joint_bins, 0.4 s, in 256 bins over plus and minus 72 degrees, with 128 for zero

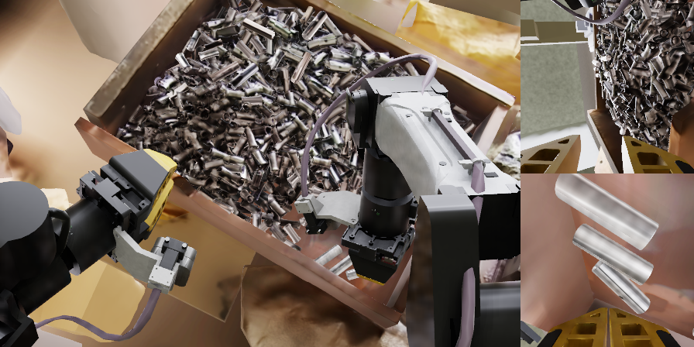R joints 19 134 96 -84 0 -58, 290 -128 3, -50 -17 -85, 85 -27 -45, 0. L joints -12 50 15 14 14 95, 292 130 149, 84 -41 -34, -31 15 -94, 27. Camera 108 -28 702, 36 10 -93, 27 -96 0

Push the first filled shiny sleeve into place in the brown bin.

129 130 129 127 128 128 0 128 128 128 128 128 128 72
